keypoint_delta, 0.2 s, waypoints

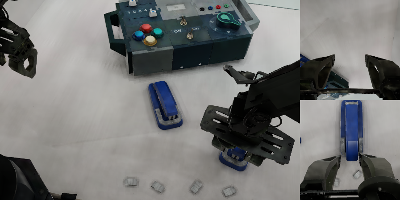R 169 517 266, 9 98 17, 87 0 -49, 38. L -258 404 389, 7 98 17, -90 -2 44, 68. Camera 567, 0 80 61, 100 0 0

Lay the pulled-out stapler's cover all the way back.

R499498496505500501498500506 L501500499498499501498501501
